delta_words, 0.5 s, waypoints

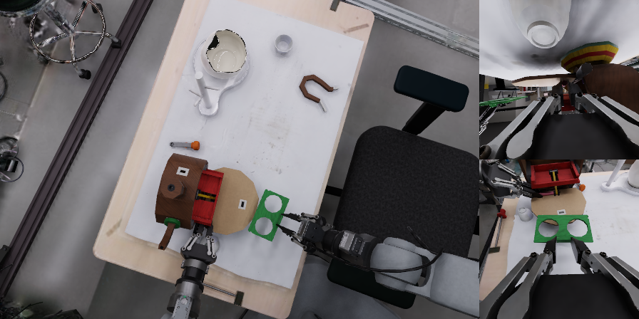R 117 930 -35, -65 70 28, 39 1 92, 29. L -78 965 -31, 20 47 86, -97 -3 24, 9. Camera 1037, 1 99 13, 100 -1 0

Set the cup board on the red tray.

R left 61 up 19 away 30 ccw 9 close 29 L right 0 tipaway 0 close 9
